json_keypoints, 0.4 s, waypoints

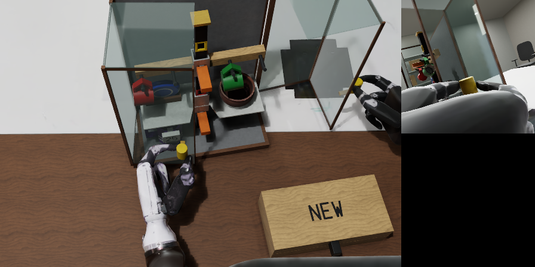R 577 -215 137, 45 81 38, 88 -33 -33, 19, tips -27 92 163, -28 138 170, -36 102 114, -47 103 106, -63 105 95. L 447 86 123, 71 -67 21, 65 74 19, 18, tips 15 109 153, 13 154 151, 27 113 100, 43 111 100, 65 111 101. Camera 97 54 858, 46 0 -89, 1 -100 0
{"right": {"points": [523.8, -312.0, 91.0, 560.2, -208.4, 143.2, 594.8, -221.5, 130.3], "thumb": [-26.9, 91.7, 162.5], "index": [-27.6, 137.7, 169.9], "middle": [-35.6, 102.1, 114.2], "ring": [-46.6, 103.2, 106.5], "little": [-62.8, 104.8, 94.8]}, "left": {"points": [362.5, 167.4, 97.7, 459.5, 100.4, 126.7, 435.1, 72.6, 119.5], "thumb": [15.1, 108.5, 152.9], "index": [12.9, 154.2, 151.3], "middle": [26.6, 113.2, 100.4], "ring": [43.0, 110.9, 99.8], "little": [65.5, 110.7, 101.4]}}

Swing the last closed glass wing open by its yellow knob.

{"right": {"points": [529.9, -314.7, 90.2, 572.3, -213.9, 141.6, 596.7, -223.1, 132.0], "thumb": [-26.3, 91.7, 162.7], "index": [-27.6, 137.5, 169.9]}, "left": {"points": [358.1, 173.9, 99.8, 451.6, 102.9, 128.0, 433.7, 82.5, 122.6]}}
